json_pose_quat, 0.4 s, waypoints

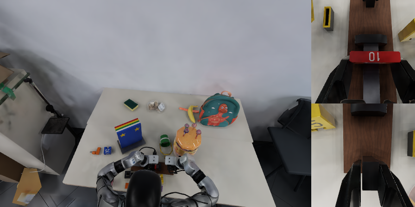R 254 -134 31, 1 42 -91, 100 -1 0, 14. L 255 -33 28, -1 -65 -76, -100 2 0, 45. Camera -78 -38 1030, 64 3 -77, 8 -100 3
{"right": {"position": [0.254, -0.134, 0.031], "rotation": [0.152, -0.694, -0.686, -0.154], "gripper": 0.014}, "left": {"position": [0.255, -0.033, 0.028], "rotation": [0.249, 0.656, -0.669, 0.245], "gripper": 0.045}}

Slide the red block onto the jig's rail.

{"right": {"position": [0.254, -0.135, 0.031], "rotation": [0.157, -0.696, -0.683, -0.152], "gripper": 0.000}, "left": {"position": [0.255, -0.042, 0.027], "rotation": [0.247, 0.657, -0.670, 0.240], "gripper": 0.039}}
